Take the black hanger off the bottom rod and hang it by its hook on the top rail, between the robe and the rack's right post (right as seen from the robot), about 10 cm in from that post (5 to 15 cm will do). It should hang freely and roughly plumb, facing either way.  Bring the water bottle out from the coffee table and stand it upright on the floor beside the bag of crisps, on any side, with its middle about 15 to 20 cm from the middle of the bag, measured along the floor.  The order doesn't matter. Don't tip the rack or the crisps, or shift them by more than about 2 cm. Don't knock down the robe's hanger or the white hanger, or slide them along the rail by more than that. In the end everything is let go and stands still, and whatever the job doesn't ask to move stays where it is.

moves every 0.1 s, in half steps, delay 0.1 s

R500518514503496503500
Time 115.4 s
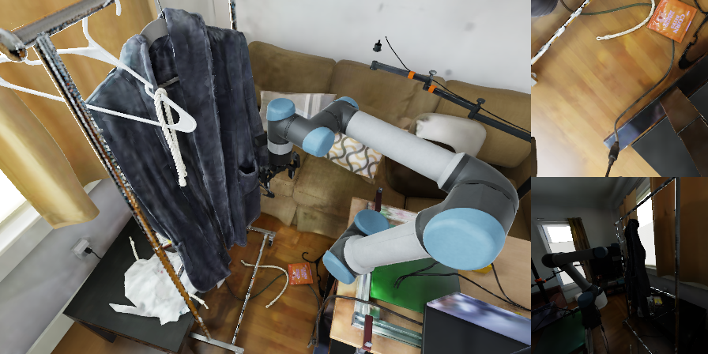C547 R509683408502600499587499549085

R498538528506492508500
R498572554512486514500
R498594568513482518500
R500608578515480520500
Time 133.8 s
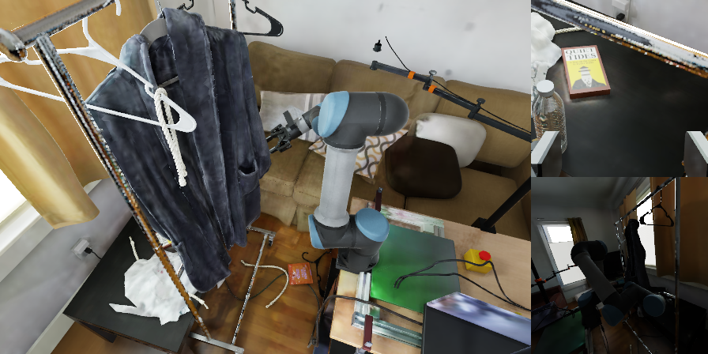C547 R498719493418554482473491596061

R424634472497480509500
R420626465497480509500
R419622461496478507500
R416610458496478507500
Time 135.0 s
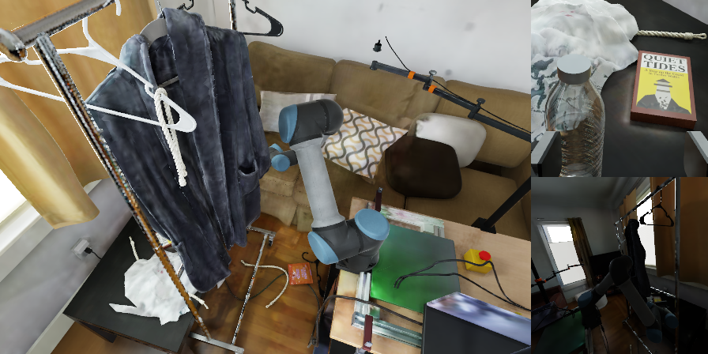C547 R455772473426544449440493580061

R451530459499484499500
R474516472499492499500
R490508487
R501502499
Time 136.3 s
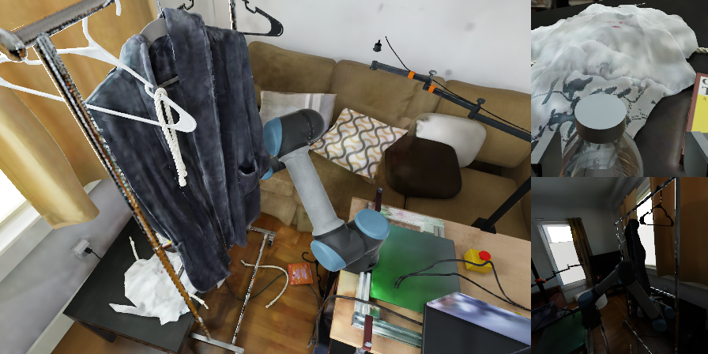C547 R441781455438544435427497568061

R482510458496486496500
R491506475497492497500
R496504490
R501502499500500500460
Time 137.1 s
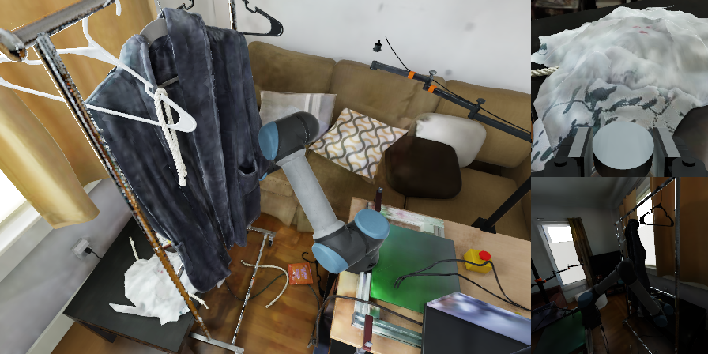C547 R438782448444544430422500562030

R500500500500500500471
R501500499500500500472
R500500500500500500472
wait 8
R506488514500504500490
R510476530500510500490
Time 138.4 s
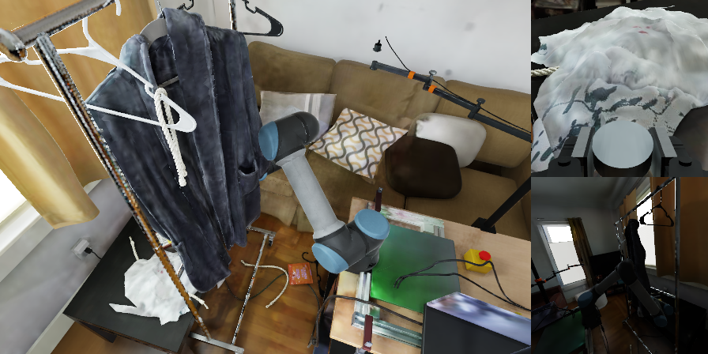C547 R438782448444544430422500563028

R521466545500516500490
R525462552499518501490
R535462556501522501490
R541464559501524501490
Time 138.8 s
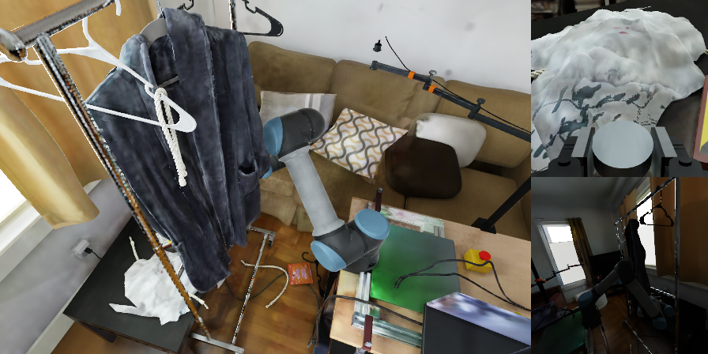C547 R441778454439543434427501568028

R558470558503528500490
R569474558500530500490
R586484555501536499490
R594490552501540501490
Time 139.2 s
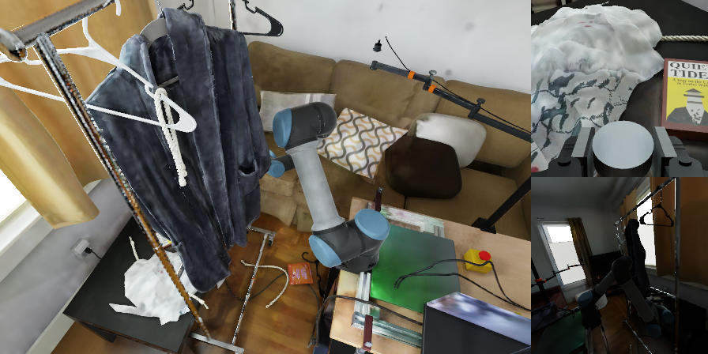C547 R453774465427544447441501581028

R603504546501542501490
R603512540501542501490
R590532531501540499490
R577548524500540500490
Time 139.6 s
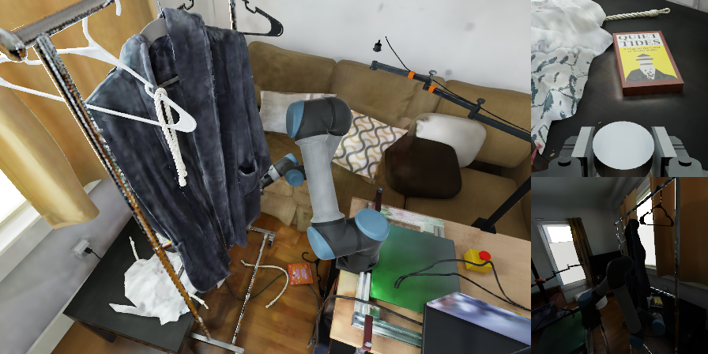C547 R469775472417544465461501592028

R551568519500534500490
R536578521499532501490
R517572517500524500490
R513560515499520501490
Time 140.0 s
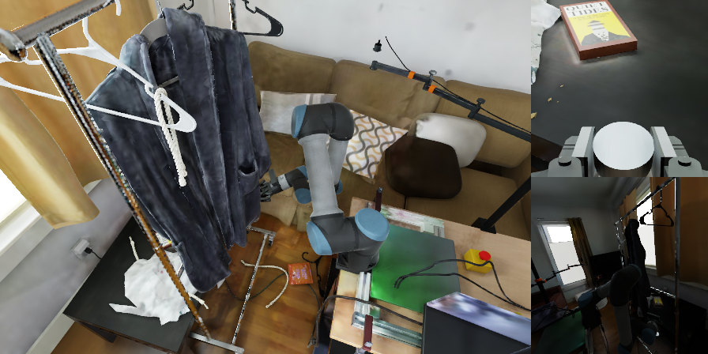C547 R480788476411544486485500599028

R506530508501510501490
R503512506
R500496503
hold
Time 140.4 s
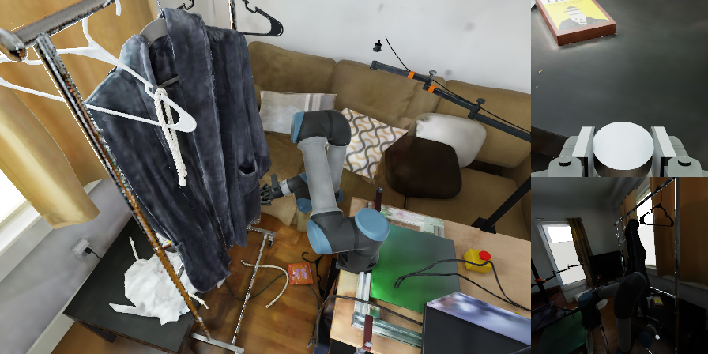C547 R481794478411544492491500600028

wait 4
R504522507500506500490
R509544511500514500490
R519580512500524500490
R526598514500530500490
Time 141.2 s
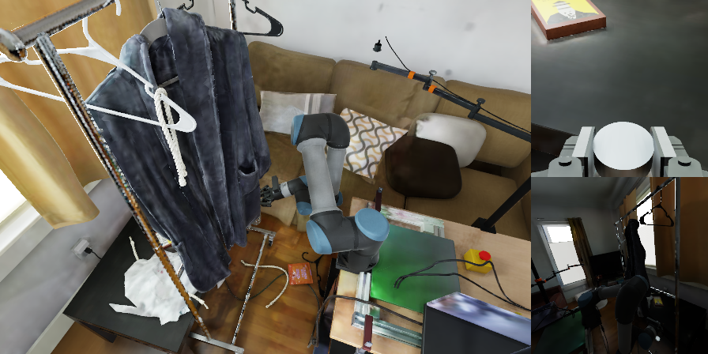C547 R482799479410544497497500600028

R537614511499536499490
R543616508499540499490
R548616502499542499490
R551614502500544500490
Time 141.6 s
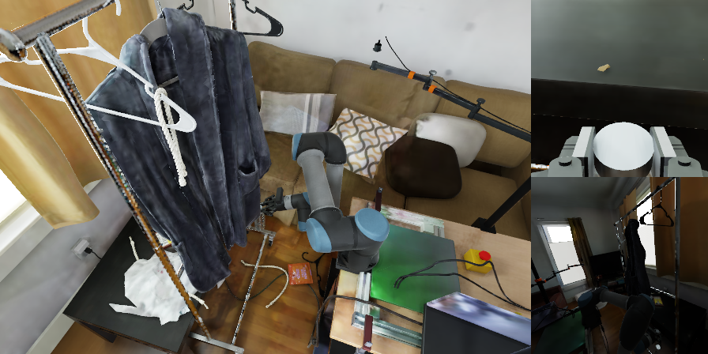C547 R489818481412544517519500598027

R554614499499544501490
R555612498499546501490
R556612493497546500490
R556610493499546499490
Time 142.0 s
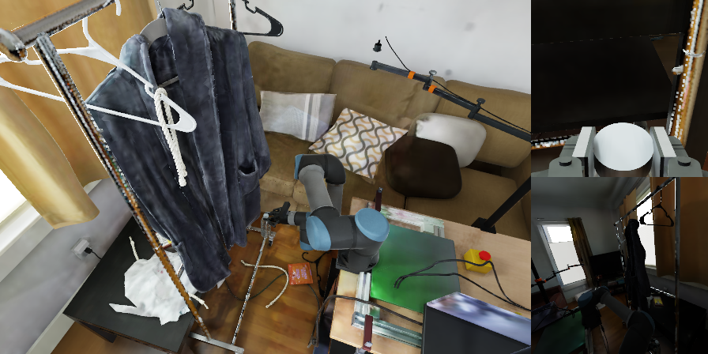C547 R498838481420543541546500589027

R559610490499546499490
R561610489500546500490
R562608487500546500490
R561608486500546500490
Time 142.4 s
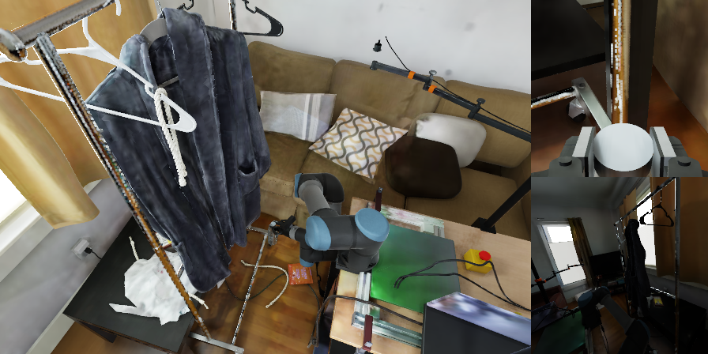C547 R509858480435544562569500572027

R558608486500542500490
R556610485500540500490
R544606486500530500490
R529600487499522499490
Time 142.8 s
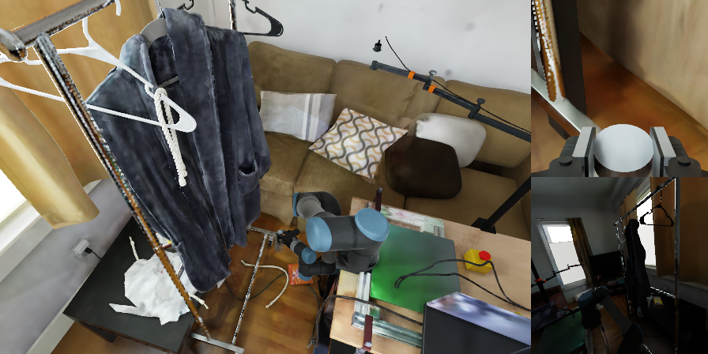C547 R519875479452543576584500554027

R511576491499508499490
R503558494
R499540496
R499536496
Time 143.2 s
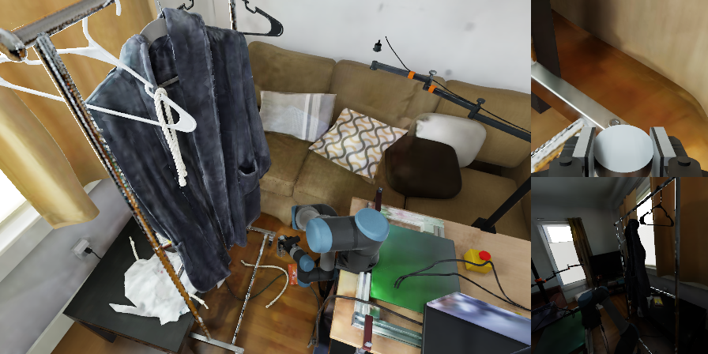C547 R522890478459544580589500546027

R500522494
R500510494
R501502496
R500502497
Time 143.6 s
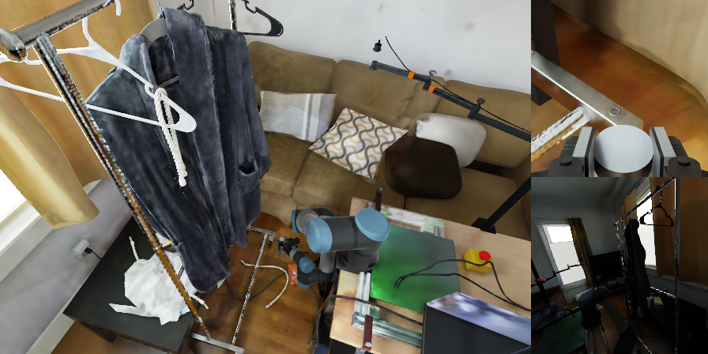C547 R522894478459544580589500546027

hold
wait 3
R500502497500500500534
R500502497500500500534
R500500497500500500534
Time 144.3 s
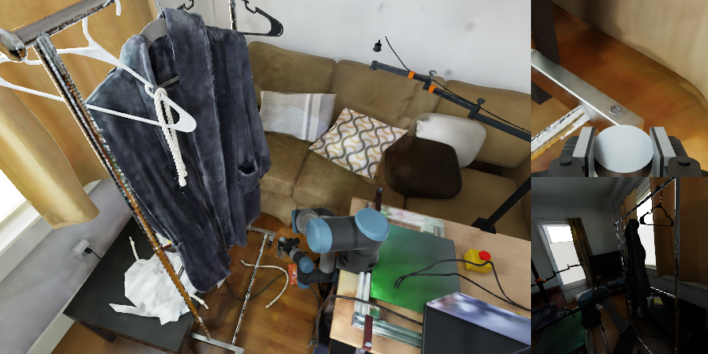C547 R522894478459544580589500546027

R500500500500500500525
R500500500500500500513
hold
hold
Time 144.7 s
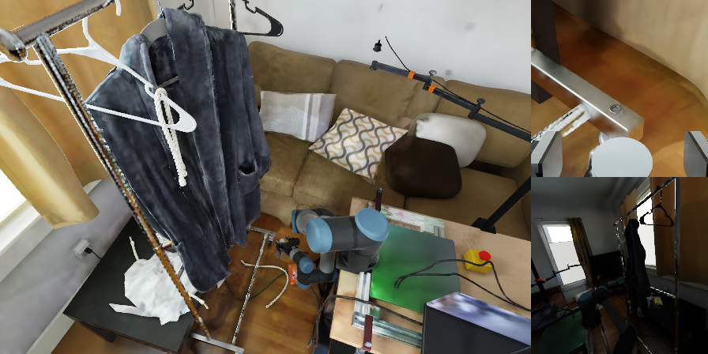C547 R522894477459544580589500546061

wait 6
R503478494
R505456489
R502432466496514499500
R499422449491526497500
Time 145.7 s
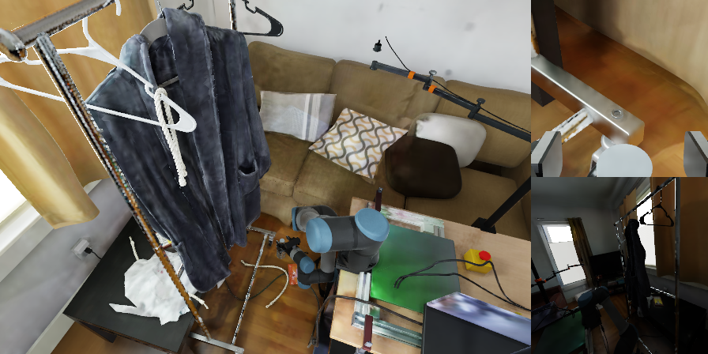C547 R523889475460545580589500545061

R496432446490530496500
R496448458491524497500
R495474482496512499500
R496486493
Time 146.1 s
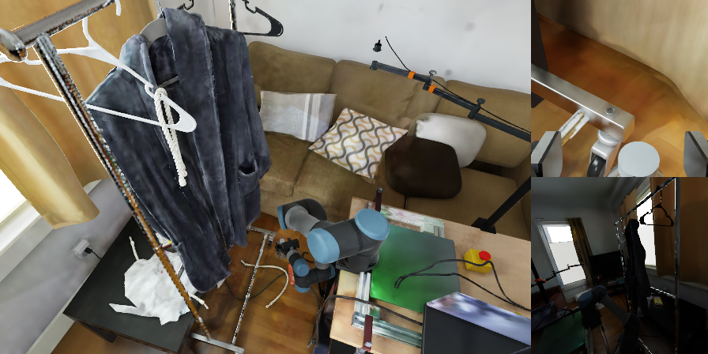C547 R522879466474550582595500531061

R499498504
R499498504
R499498504
hold
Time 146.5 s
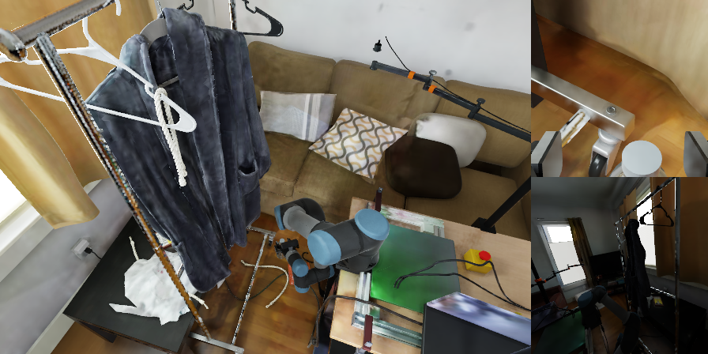C547 R522878466474550582595500530061

hold
hold
hold
hold
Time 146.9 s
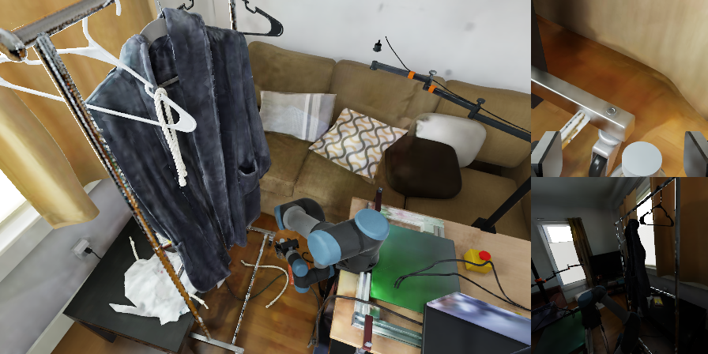C547 R522878466474550582595500530061

hold
hold
hold
hold
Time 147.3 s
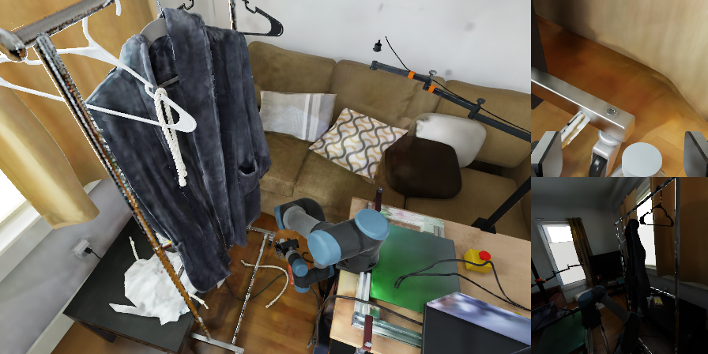C547 R522878466474550582595500530061

hold
hold
hold
hold
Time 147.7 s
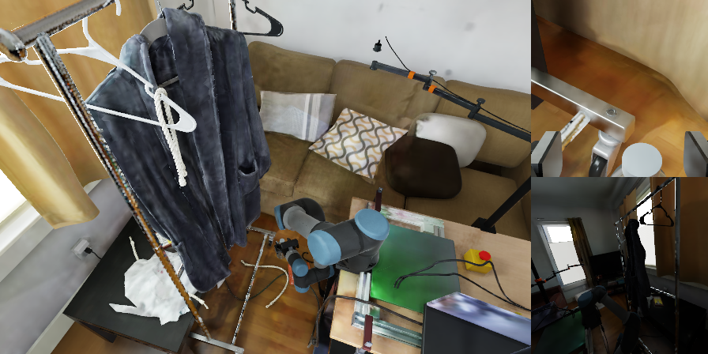C547 R522878466474550583595500530061

done
